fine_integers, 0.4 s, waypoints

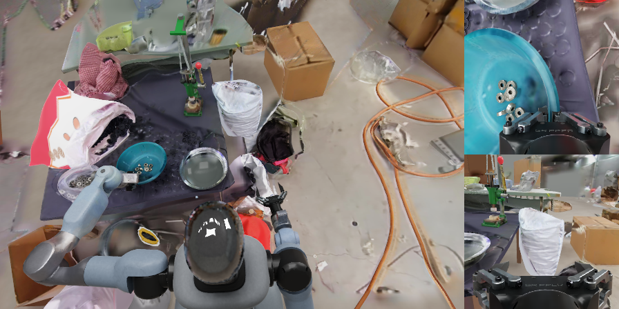R 428 -215 136, 96 14 -24, 15 -99 3, 103. L 489 416 102, 37 -8 -93, -93 5 -37, 7. Camera -143 -44 1360, 52 -1 -85, -5 -100 -2
42761,-21509,13588,-24045,-2144,-18955,10340,48945,41627,10200,-19694,21131,-4671,665

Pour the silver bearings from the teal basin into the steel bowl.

42761,-21509,13588,-24045,-2144,-18955,10340,47604,31817,14166,-19760,22494,-6797,0
